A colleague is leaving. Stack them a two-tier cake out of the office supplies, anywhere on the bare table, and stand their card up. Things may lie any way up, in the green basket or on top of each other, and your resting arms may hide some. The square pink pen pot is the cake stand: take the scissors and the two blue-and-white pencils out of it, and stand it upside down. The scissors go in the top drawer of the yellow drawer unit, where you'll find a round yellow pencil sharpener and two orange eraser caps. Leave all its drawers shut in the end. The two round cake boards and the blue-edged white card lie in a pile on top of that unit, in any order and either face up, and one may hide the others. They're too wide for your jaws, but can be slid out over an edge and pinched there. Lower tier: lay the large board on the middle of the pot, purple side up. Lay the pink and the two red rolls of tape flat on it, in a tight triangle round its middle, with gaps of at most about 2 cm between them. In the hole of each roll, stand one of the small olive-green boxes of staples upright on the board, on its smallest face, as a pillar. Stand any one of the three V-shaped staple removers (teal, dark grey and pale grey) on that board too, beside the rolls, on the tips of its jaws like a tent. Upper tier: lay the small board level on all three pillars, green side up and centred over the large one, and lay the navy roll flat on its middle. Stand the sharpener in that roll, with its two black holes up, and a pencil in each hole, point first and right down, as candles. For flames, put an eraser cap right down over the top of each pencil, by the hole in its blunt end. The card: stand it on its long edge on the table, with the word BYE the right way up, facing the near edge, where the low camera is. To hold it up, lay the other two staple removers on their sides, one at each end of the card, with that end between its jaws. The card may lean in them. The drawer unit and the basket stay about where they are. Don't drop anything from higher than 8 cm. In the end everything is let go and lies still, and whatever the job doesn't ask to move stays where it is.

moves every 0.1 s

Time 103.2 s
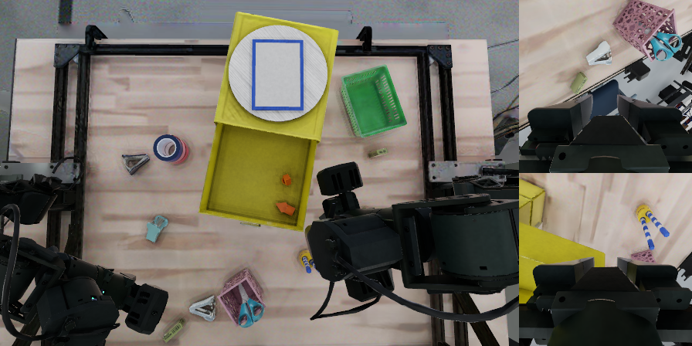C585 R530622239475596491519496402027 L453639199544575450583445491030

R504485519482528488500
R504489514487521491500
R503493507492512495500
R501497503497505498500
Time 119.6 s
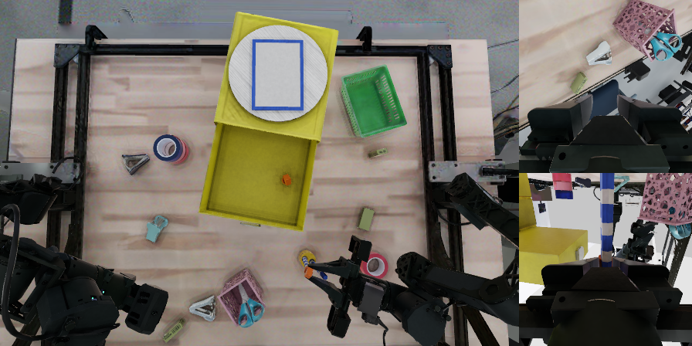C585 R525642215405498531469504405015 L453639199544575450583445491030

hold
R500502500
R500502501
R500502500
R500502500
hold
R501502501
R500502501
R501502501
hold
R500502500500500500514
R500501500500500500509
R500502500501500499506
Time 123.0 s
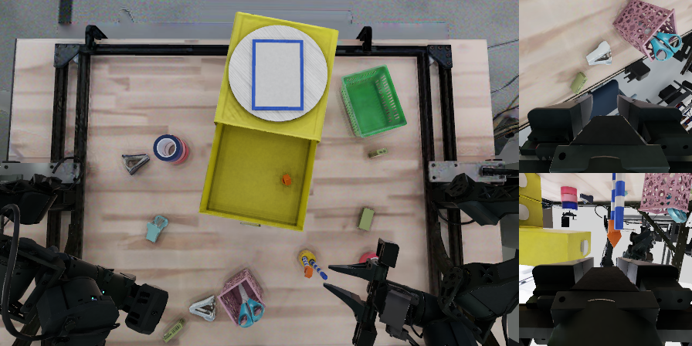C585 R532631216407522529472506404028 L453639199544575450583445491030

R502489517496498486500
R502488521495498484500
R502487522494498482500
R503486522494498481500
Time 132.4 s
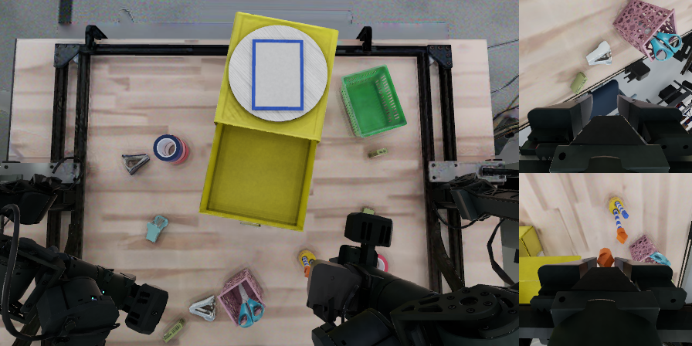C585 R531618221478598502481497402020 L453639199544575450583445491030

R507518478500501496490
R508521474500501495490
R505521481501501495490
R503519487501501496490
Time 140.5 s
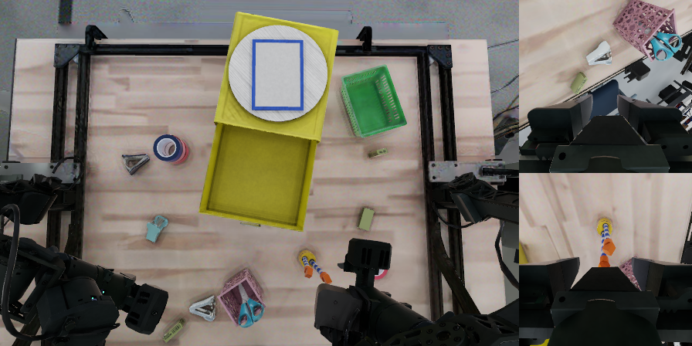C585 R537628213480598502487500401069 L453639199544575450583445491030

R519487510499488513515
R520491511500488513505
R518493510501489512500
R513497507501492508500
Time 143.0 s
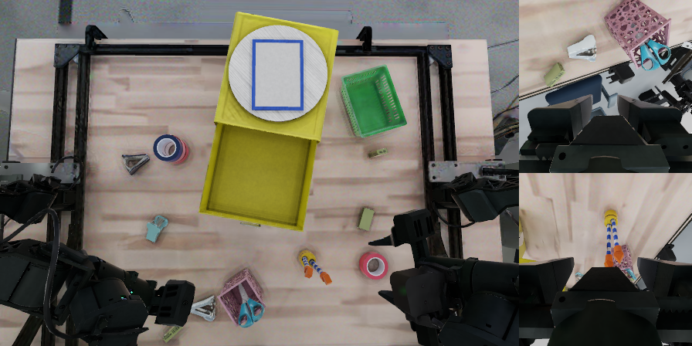C585 R551623221451587492517500402078 L465639194546569444588455516030

L542503487480484512500
L545504489479483512500
L545507491478484512500
L543508494478485512500
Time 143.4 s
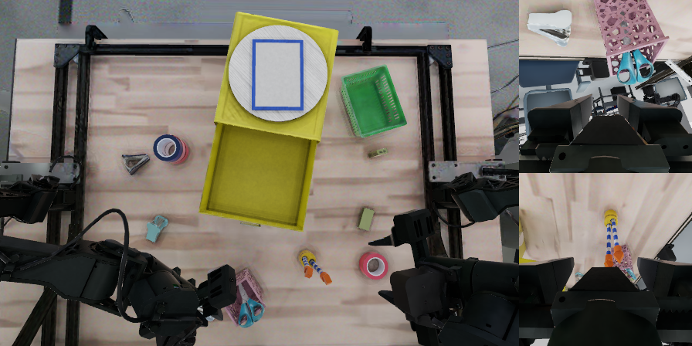C585 R551623221451587492517500402078 L483641191550560437586479547030

L539509497480487512500
L534510498483489511500
L528508499485491509500
L521507500489493507500
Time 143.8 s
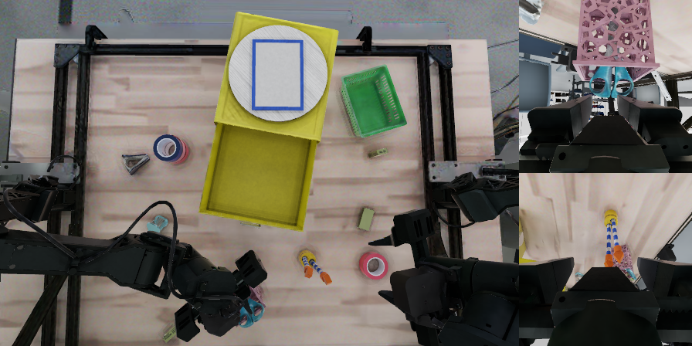C585 R551623221451587492517500402078 L495646191552552432578503563030

L513504501493496504500
L505502500497499501500
hold
hold
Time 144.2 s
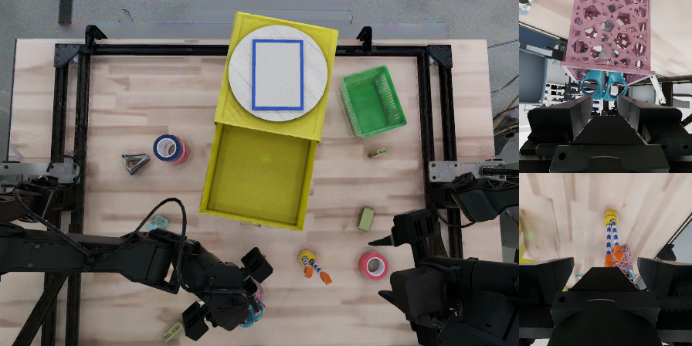C585 R551623221451587492517500402078 L498646191553550431576507564030

hold
hold
L500500500500500500540
L500500500500500500540
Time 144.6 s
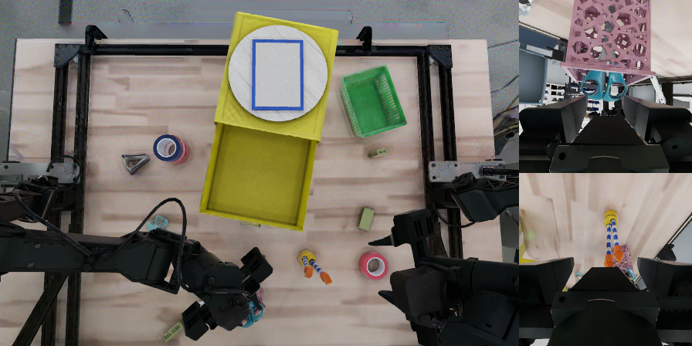C585 R551623221451587492517500402078 L498647191553550431576507564052

L500500500500500500534
L500500500500500500514
L500500501501500500505
hold
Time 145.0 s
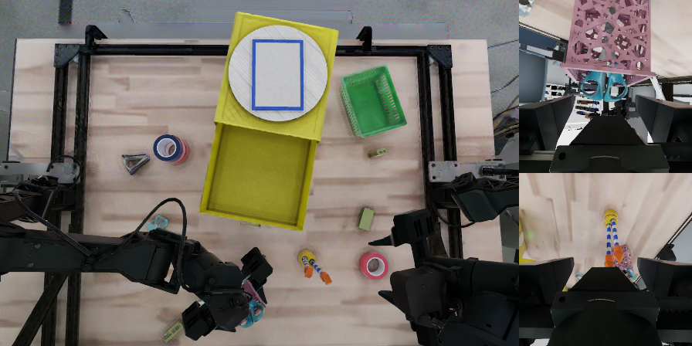C585 R551623221451587492517500402078 L497647191553550431577507564075

hold
hold
L503502495
L506505492
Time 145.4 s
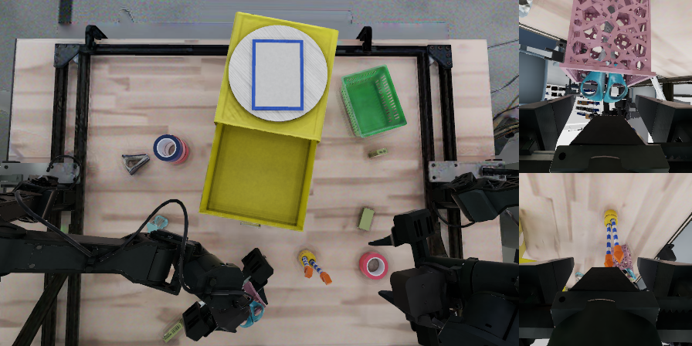C585 R551623221451587492517500402078 L498647190553550431577507564076

L507506490
L507506491
L505503495499499500460
L501501498499499500460
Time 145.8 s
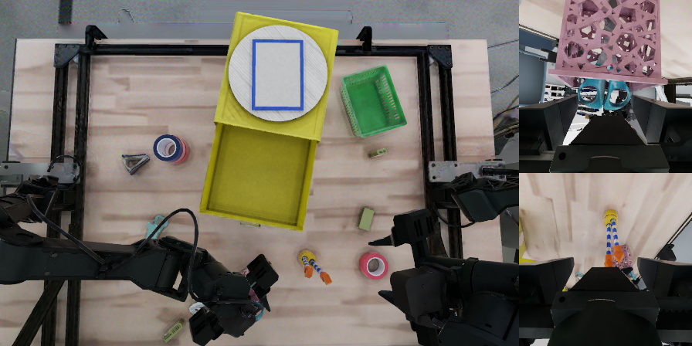C585 R551623221451587492517500402078 L500649187553550431577507564062

L500500500500500500471
L500500501500500500477
L500500500500500500477
L500501500500500501477
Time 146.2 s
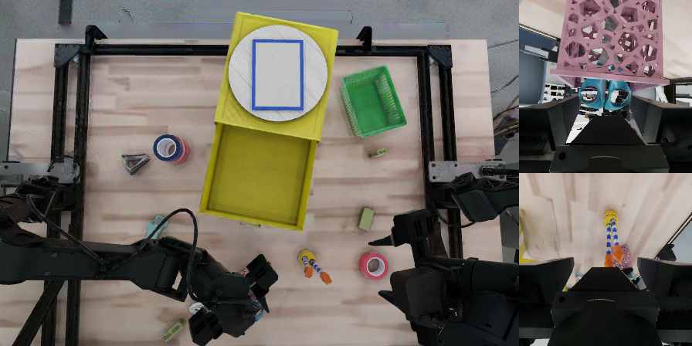C585 R551623221451587492517500402078 L500649187553550431576507564059

hold
hold
L502495498
L504490496
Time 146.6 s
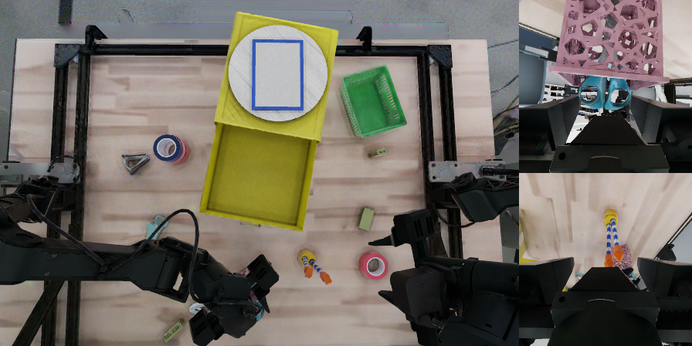C585 R551623221451587492517500402078 L501648187553550431576507564059

L505487495
L505490496
L504488496
L505487496
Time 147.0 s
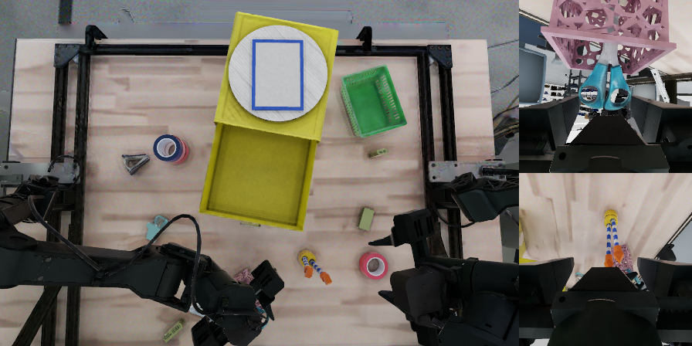C585 R551623221451587492517500402078 L503644185552550431576507564059

L505486495
L505486495
L504487495
L504487496
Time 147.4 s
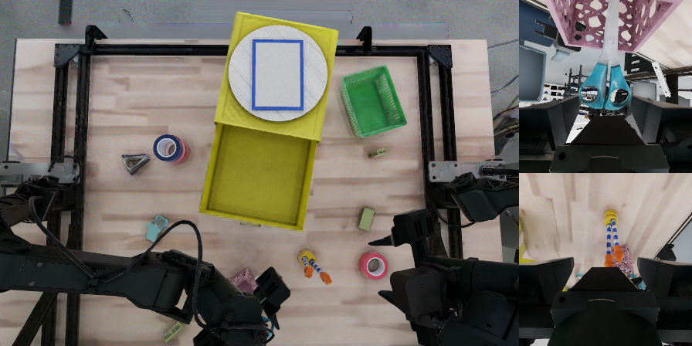C585 R551623221451587492517500402078 L505639183553550431576507564059

L503486497
L502485497
L502485498
L502486498
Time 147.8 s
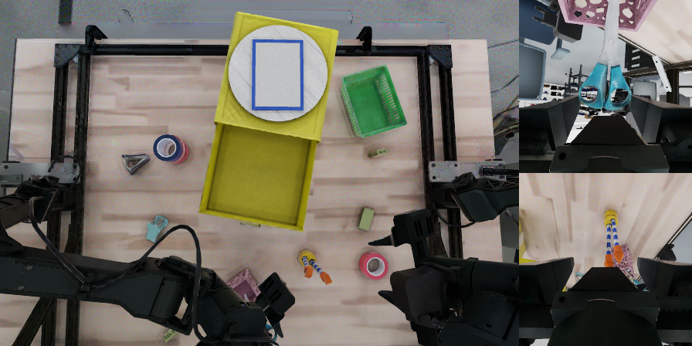C585 R551623221451587492517500402078 L506633182552551431576507564059

L501486499
L500485500
L499484500
L500484500
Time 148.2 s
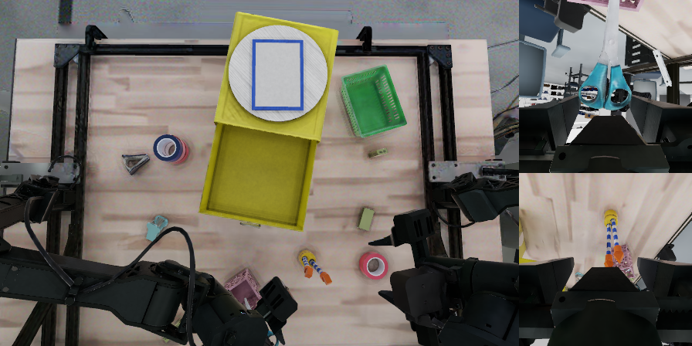C585 R551623221451587492517500402078 L506628182552551431576507564059

L500485500
L500484500
L499484500
L499484500
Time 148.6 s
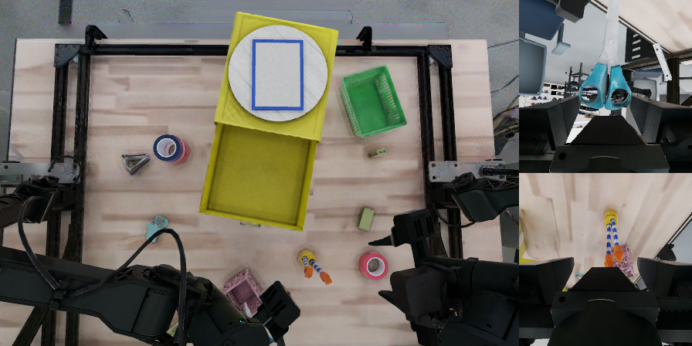C585 R551623221451587492517500402078 L506622182552551431576507564059

L500490500
L500496500
hold
hold
L503497504500498500490
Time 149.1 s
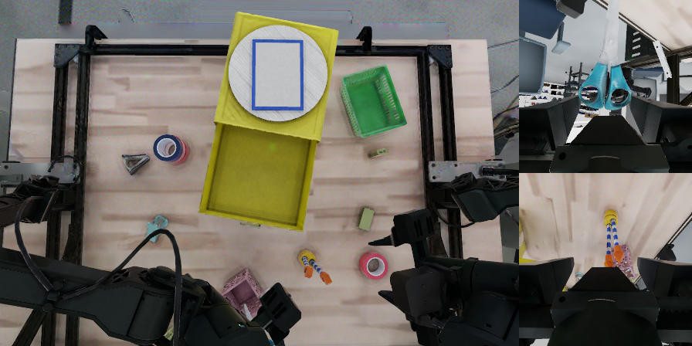C585 R551623221451587492517500402078 L506620182553550432576507564059

L512488514500493500490
L523477529501487500490
L530466543502481500490
L532460556502476500490
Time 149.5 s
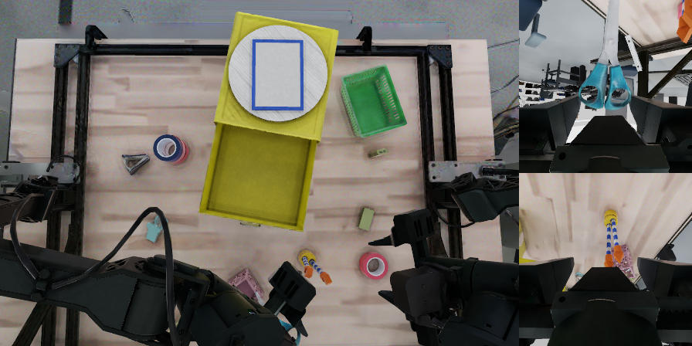C585 R551623221451587492517500402078 L516610195565552444562506578059

L529454565501473500490
L522453571501472500490
L514454572501473500490
L506458569500474500490
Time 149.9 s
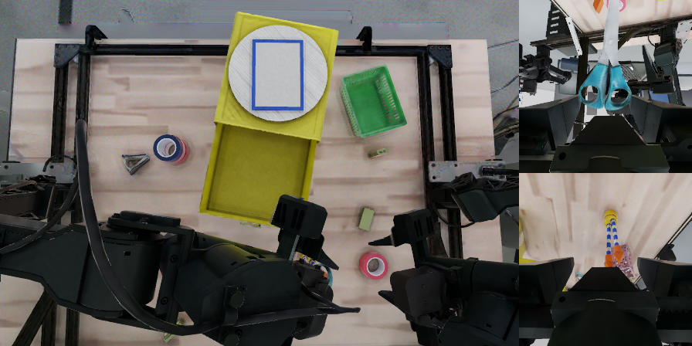C585 R551623221451587492517500402078 L524592223581553474529504596059

L500465560500477500490
L497473546500483500490
L496483527500490499490
L498494511500496500490
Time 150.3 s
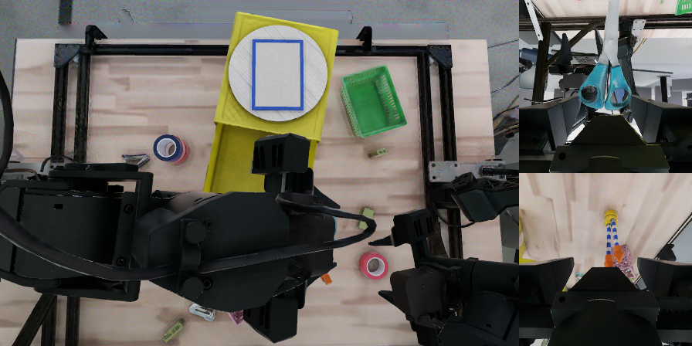C585 R551623221451587492517500402078 L523583239585552491509504600059

hold
hold
hold
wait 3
L500509505499497503490
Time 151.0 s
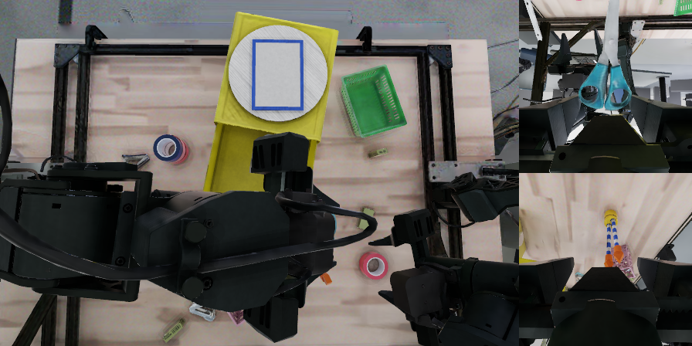C585 R551623221451587492517500402078 L523583239584553491508504600059

L498534518497488513490
L492561534494477523490
L483577545494469529490
L474576547497467529490
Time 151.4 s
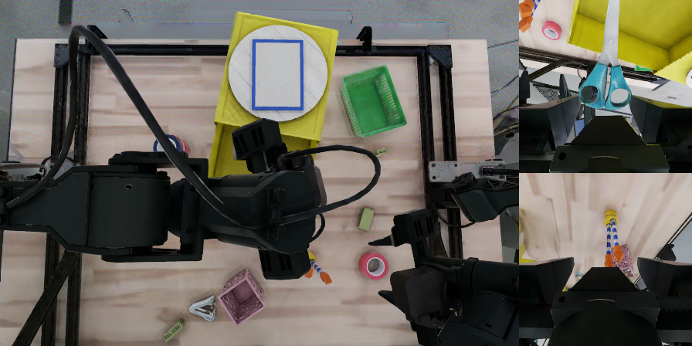C585 R551623221451587492517500402078 L517606253564576512473508596059

L471561541499471525490
L479537527500481516490
L490514511501492507490
L498503502
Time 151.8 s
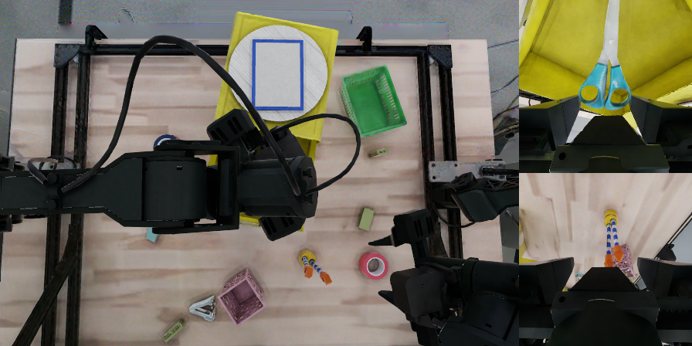C585 R551623221451587492517500402078 L510619262543587524451500587059

hold
hold
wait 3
L501504500
L501508500
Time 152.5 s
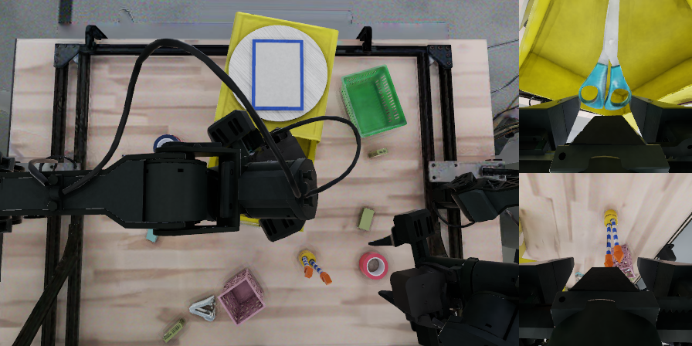C585 R551623221451587492517500402078 L510620262543587524452500587059

L500511500
L499510500
L501509501
L502509502
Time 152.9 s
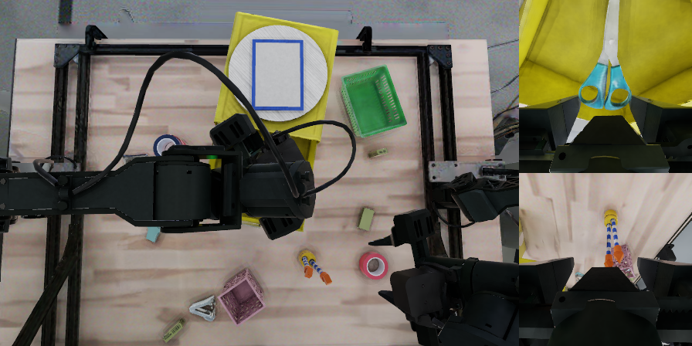C585 R551623221451587492517500402078 L510624262544587525452500587059

L503509502
L503510503
L503510503
L503511503
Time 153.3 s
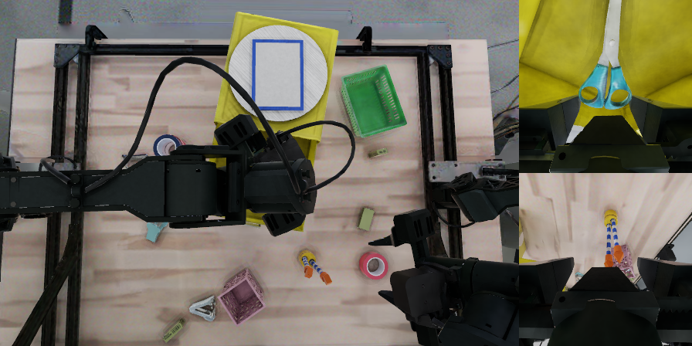C585 R551623221451587492517500402078 L512628263544586525451500587059

L504511502
L503510502
L502506501500499500514
L500503501500500500513
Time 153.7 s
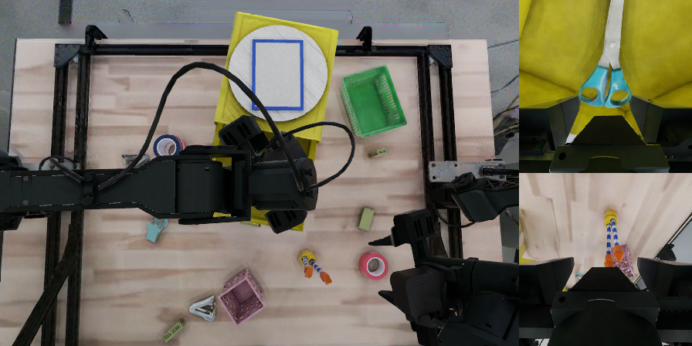C585 R551623221451587492517500402078 L513631263544586525451500587065

L500500500500500500511
hold
hold
hold
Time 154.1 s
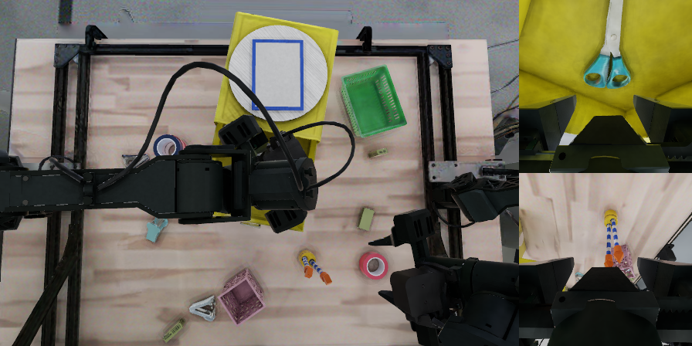C585 R551623221451587492517500402078 L513630263544586525451500587071

hold
L498495500
L497489499
L497486499
L497486499
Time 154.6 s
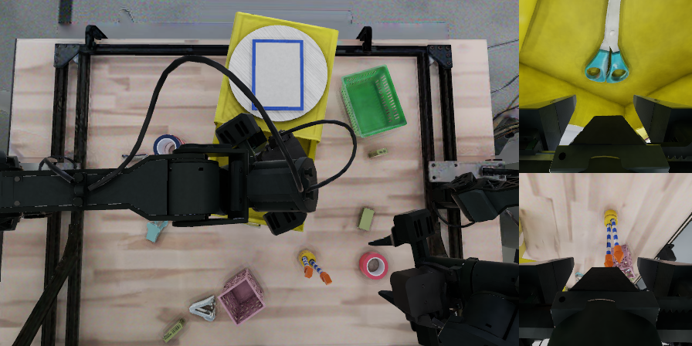C585 R551623221451587492517500402078 L512627263544587525452499588071

L497486499
L497485498
L497485498
L498490500
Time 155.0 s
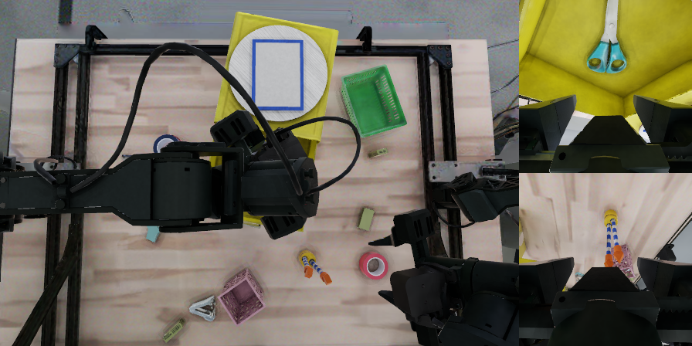C585 R551623221451587492517500402078 L511621262544586525452499588071

L498491500499500500460
L498488499499500500460
L498489499500500500460
L499495500500500499460
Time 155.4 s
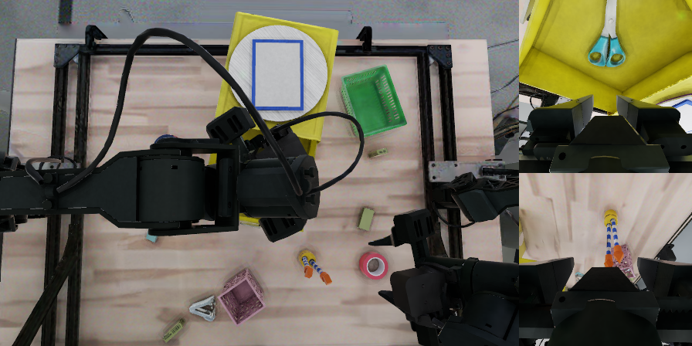C585 R551623221451587492517500402078 L510617262544587524452500588020

L500500500500500500473
L500500500500500500489
hold
hold
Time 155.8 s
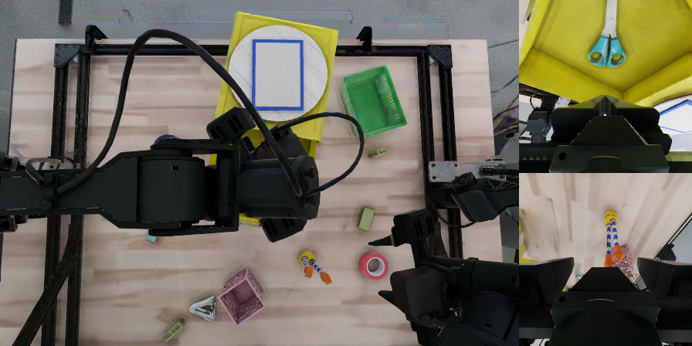C585 R551623221451587492517500402078 L510617262544587524452500588000

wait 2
L499500499
L498498494501499498500
L497497488503499496500
L495497482504499494500
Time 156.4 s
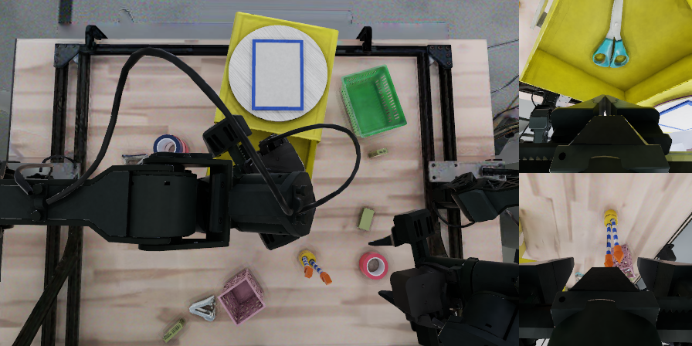C585 R551623221451587492517500402078 L509616259547584527451499587000

L492497479505499493500
L488498476505499491500
L485499474505499489500
L481500474504499488500
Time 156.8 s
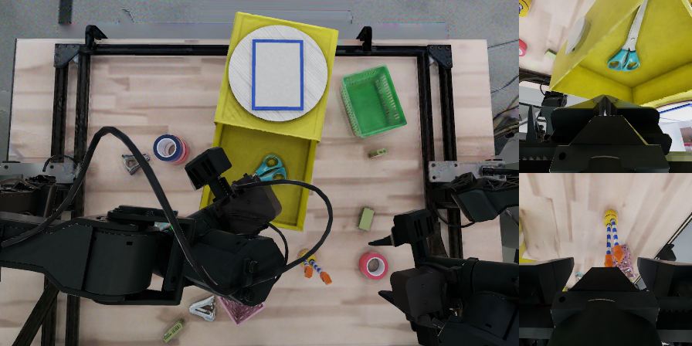C585 R551623221451587492517500402078 L504615249557575534450499587000

L478501476504499488500
L476503477503499488500
L474504480502499488500
L474505484501499488500
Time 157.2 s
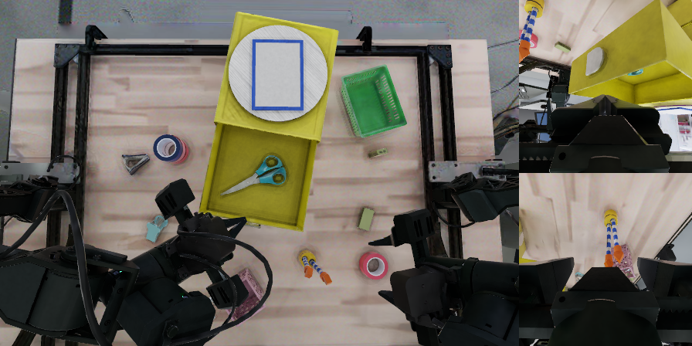C585 R551623221451587492517500402078 L494616239568563537450504586000

L476506488500499489500
L480506491500499491500
L484505494500499494500
L490503497500499496500
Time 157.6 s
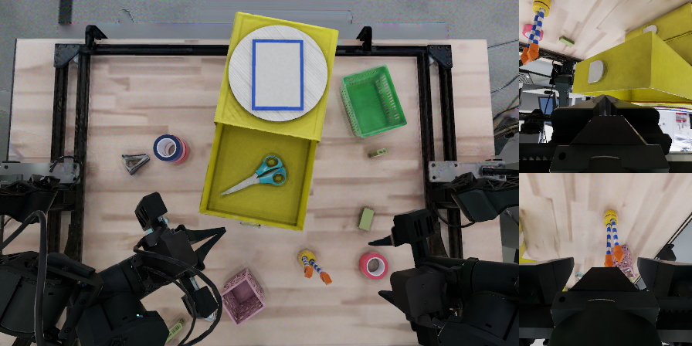C585 R551623221451587492517500402078 L487618236575554538449509586000

L496502499
hold
hold
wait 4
L498510501502500503500
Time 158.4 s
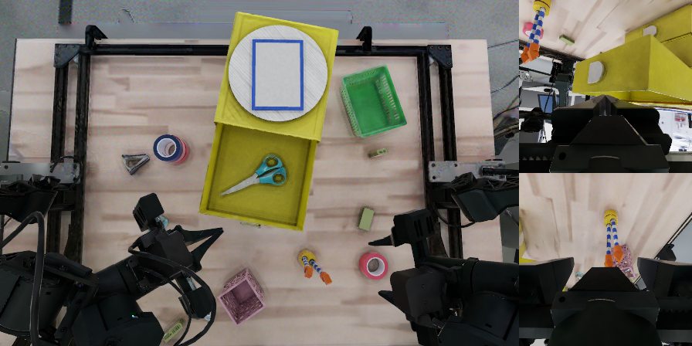C585 R551623221451587492517500402078 L486618236575554539449509586000

L491529504506501507500
L489535505507501508500
L493521503504501505500
L499504500
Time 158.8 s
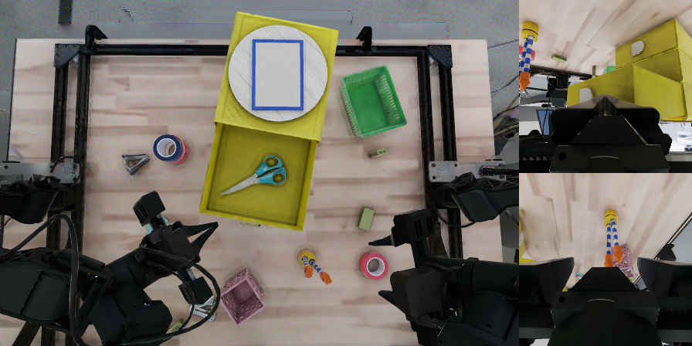C585 R551623221451587492517500402078 L483628237571557541450500586000

hold
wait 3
L501500506
L502500513
L503500515
